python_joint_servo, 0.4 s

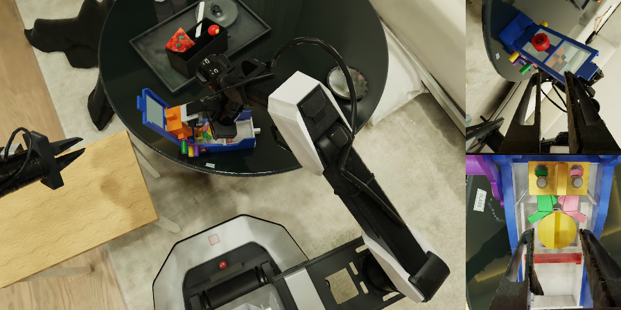R joints 20 154 -126 49 14 -52, 468 -117 62, 11 31 -94, 96 -27 2, 35. L joints -6 127 -85 8 -45 -73, 475 171 207, 37 -74 -56, 60 -26 75, 21. Camera 157 -33 742, 31 -13 -94, -39 -92 0
right.servo_j([0.352, 2.679, -2.202, 0.861, 0.246, -0.914])
right.gripper.move(0.035)
left.servo_j([-0.102, 2.220, -1.479, 0.142, -0.792, -1.274])
left.gripper.move(0.021)

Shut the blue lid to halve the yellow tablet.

right.servo_j([0.344, 2.643, -2.276, 0.964, 0.245, -0.922])
right.gripper.move(0.043)
left.gripper.move(0.020)
